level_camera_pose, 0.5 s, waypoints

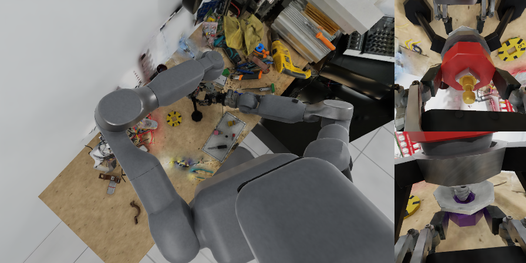R -24 1056 325, -90 35 25, 27 1 96, 54. L -28 950 324, -24 97 8, -36 -1 -93, 70. Camera 1094, 0 99 12, 100 0 0
R494764331410535525527501596054 L493738331476597508464499407070

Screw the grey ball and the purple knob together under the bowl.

R494763331410535525527501596013 L493738331476597508464499407030
